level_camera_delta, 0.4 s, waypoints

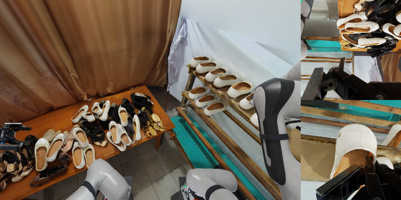R 514 434 343, 26 93 25, -63 -3 77, 5. L -623 627 304, 61 71 36, -51 0 86, 88. Camera 1092, 2 73 68, 100 -3 0

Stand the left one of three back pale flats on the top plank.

R588517556501504494495 L500500500500500501500
